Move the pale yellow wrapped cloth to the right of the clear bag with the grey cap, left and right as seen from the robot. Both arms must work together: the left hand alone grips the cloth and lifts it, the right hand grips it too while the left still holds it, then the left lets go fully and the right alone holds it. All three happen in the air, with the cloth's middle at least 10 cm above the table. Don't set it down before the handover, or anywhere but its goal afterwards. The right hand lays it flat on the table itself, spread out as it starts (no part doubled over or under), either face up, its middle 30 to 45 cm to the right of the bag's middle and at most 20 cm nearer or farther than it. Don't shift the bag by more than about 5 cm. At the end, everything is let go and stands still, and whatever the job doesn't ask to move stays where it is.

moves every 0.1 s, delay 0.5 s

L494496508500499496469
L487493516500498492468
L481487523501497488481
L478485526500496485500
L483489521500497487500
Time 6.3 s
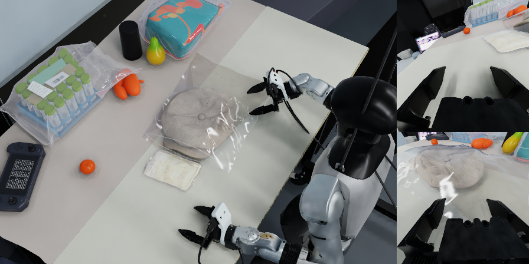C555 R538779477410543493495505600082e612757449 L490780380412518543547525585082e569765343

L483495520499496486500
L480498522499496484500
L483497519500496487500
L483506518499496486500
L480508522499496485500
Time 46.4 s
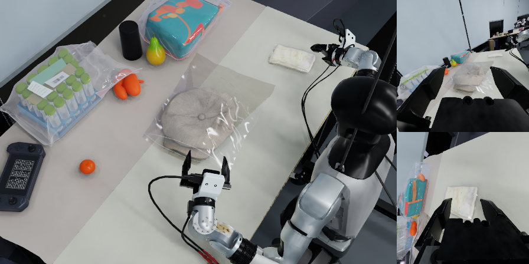C555 R600770525459556572574567490059e616751453 L504734402507490599596527496081e539754338

R500485496505497499500
R499488496504497499500
R499489496504498499500e511500496
R499488497505498499500e512501495
R497488498504498499500
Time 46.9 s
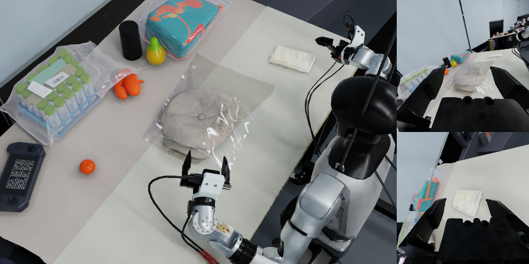C555 R602761522456546577573568500080e617754450 L504734402507490599596527496081e539754338

R496486498504497499500
R498491498503498499500
R498494499502498499500
R498497499
R497498499
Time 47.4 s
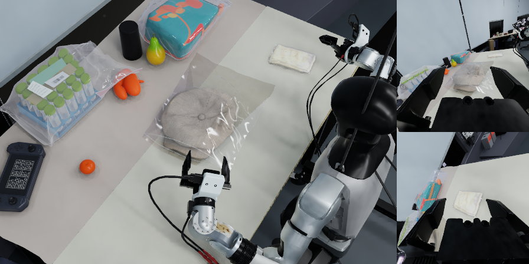C555 R603757521455543579573569504080e620754449 L504734402507490599596527496081e539754338

R497498499
R498498499
R498498499
R498498499
R498498499
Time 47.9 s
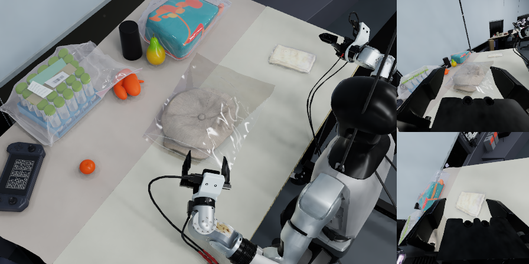C555 R603756521455541579573568506080e620754449 L504734402507490599596527496081e539754338

R498498499
R498499499
R498499500
hold
hold
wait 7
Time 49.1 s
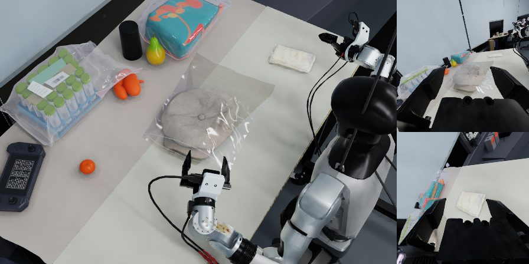C555 R602755521454541579573568507080e620754450 L504734402507490599596527496081e539754338

hold
hold
hold
hold
hold
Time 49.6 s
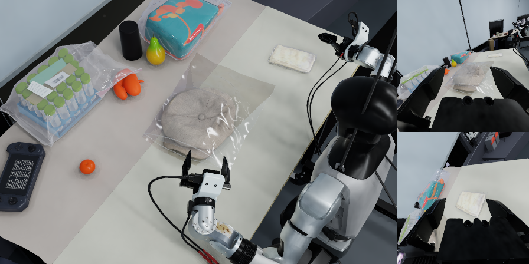C555 R602755521454541579573568507080e620754450 L504734402507490599596527496081e539754338

hold
hold
hold
hold
hold
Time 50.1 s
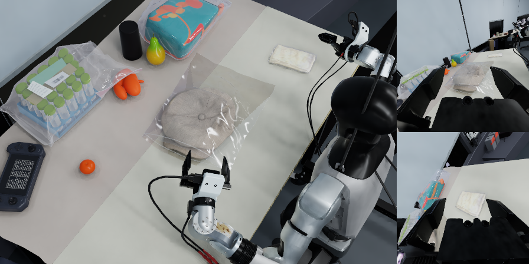C555 R602755521454541579573568507080e620754450 L504734402507490599596527496081e539754338

done
